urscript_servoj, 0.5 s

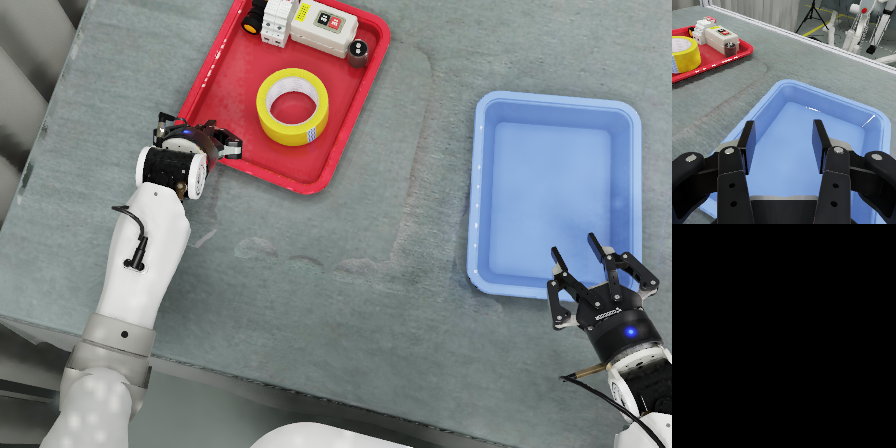R joints 0 -22 1 -99 65 -29 23, 436 -232 181, 81 49 -33, 55 -83 11, 48. L joints -24 13 -6 -73 -73 7 -55, 519 299 80, 63 5 -78, -9 100 -1, 3. Camera 118 9 1237, 25 6 -97, 24 -97 0
servoj([0.0026, -0.3833, 0.0209, -1.7332, 1.1420, -0.5125, 0.4031]) # right
rq_move(118) # right
servoj([-0.4141, 0.2301, -0.1086, -1.2675, -1.2662, 0.1240, -0.9641]) # left
rq_move(246) # left

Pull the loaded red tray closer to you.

servoj([-0.0898, -0.5016, 0.1731, -1.7001, 1.0643, -0.5133, 0.4141]) # right
rq_move(122) # right
servoj([-0.5994, 0.2383, -0.1203, -0.9920, -1.2496, 0.0905, -1.0442]) # left
rq_move(250) # left
